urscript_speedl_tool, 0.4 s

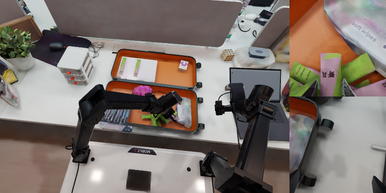R 387 655 354, -4 83 56, 100 0 7, 88. L 139 796 408, 38 83 41, 60 12 -79, 24. Camera 842, 2 85 52, 100 -2 0

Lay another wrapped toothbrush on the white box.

speedl(in_tool([0.000, 0.000, 0.000, 0.00, 0.00, 0.00]), a=5) # right
rq_move(0) # right
speedl(in_tool([0.001, 0.000, -0.003, 0.00, -0.01, -0.01]), a=5) # left
rq_move(255) # left
